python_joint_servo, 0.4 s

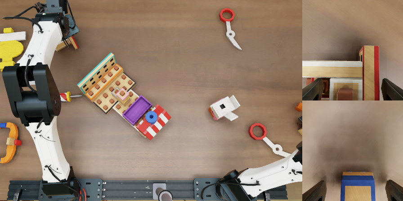R joints -58 116 77 -51 0 -1, 194 -554 19, 0 0 -100, -83 -55 0, 67. L joints 3 133 109 -39 -15 -27, 552 320 65, 42 29 -86, 55 -83 -1, 64. Camera 32 -2 896, 29 -1 -96, 0 -100 1
right.servo_j([-1.005, 2.028, 1.341, -0.891, -0.002, -0.023])
right.gripper.move(0.067)
left.servo_j([0.053, 2.326, 1.900, -0.676, -0.266, -0.471])
left.gripper.move(0.064)

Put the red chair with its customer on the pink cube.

right.servo_j([-1.003, 2.028, 1.329, -0.877, -0.001, -0.027])
left.servo_j([0.054, 2.326, 1.893, -0.672, -0.263, -0.468])
left.gripper.move(0.065)
